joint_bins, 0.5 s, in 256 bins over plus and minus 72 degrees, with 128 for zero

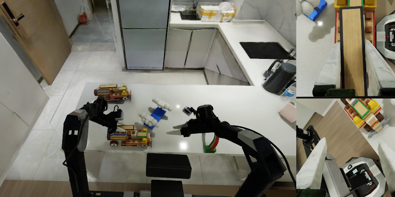R joints 23 102 -65 10 46 0, 312 -64 243, 14 85 -50, 70 -45 -56, 70. L joints -3 117 -85 49 -44 81, 357 205 174, 5 -71 -71, -100 -7 0, 31. Camera -76 50 957, 64 2 -77, 4 -100 1

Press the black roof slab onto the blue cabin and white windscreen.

128 128 128 128 128 128 182 126 130 132 124 128 130 0
